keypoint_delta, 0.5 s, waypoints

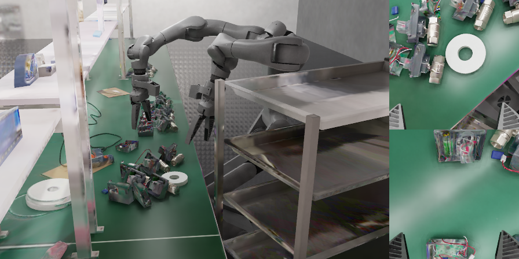R -250 660 1893, -1 100 1, -44 0 -90, 117. L 11 606 1538, -29 96 -5, 57 21 80, 119. Camera 815, 0 34 94, 100 0 0

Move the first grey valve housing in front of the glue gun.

R579557440566489475568490463
